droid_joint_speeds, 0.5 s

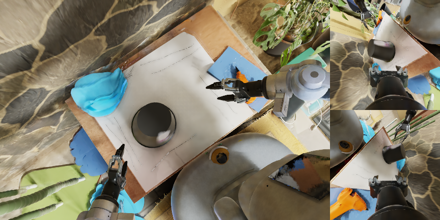R joints -73 40 -2 112 -50 10 -21, 339 -74 86, 45 64 -62, 54 36 76, 80. L joints 103 -35 -36 -105 49 -27 9, 321 281 89, 55 -54 -64, -56 32 -76, 81. Camera 244 174 1008, 14 -9 -99, -53 -85 0

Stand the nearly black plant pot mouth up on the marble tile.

[0.61, 0.11, -0.40, -0.39, -1.09, 0.76, 0.64, 0.23, -0.43, 0.31, 0.48, 0.23, 1.22, -0.05, -0.87, 0.22]
